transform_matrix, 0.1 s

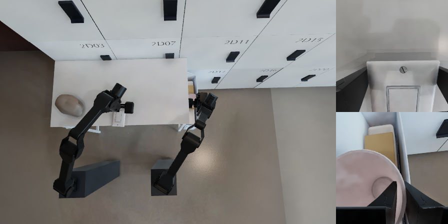R 486 -485 -154, 53 7 -84, -7 -99 -13, 6. L 407 -9 29, 3 0 -100, -9 -100 -1, 67. Camera 200 -286 1119, 17 0 -99, -3 -100 -1
right matrix: 0.843 -0.068 0.534 0.486 -0.124 -0.990 0.071 -0.485 0.523 -0.126 -0.843 -0.154; gripper: 0.006
left matrix: 0.995 -0.090 0.033 0.407 -0.090 -0.996 0.004 -0.009 0.032 -0.007 -0.999 0.029; gripper: 0.067

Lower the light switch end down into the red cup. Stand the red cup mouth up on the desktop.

right matrix: 0.842 -0.067 0.536 0.486 -0.123 -0.990 0.070 -0.489 0.526 -0.125 -0.841 -0.140; gripper: 0.000
left matrix: 0.995 -0.090 0.033 0.405 -0.090 -0.996 0.005 -0.007 0.032 -0.007 -0.999 0.043; gripper: 0.062
